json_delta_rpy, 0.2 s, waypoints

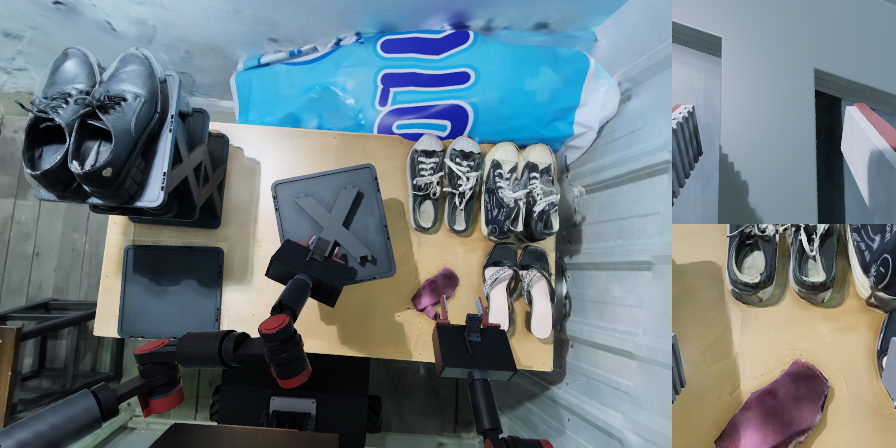R 310 -400 194, 78 1 -63, 0 -100 -1, 70. L 411 -92 209, 46 -18 -87, -35 -93 1, 53. Camera 374 -120 1038, 11 0 -99, 7 -100 0

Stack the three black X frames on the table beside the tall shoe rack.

{"right": {"position": {"x": -0.2, "y": 0.1, "z": -0.2}, "rotation": {"roll": -0.1, "pitch": 0.0, "yaw": 0.0}}, "left": {"position": {"x": 0.1, "y": 0.1, "z": -4.2}, "rotation": {"roll": 0.3, "pitch": -0.1, "yaw": -0.1}, "grip": 0.74}}
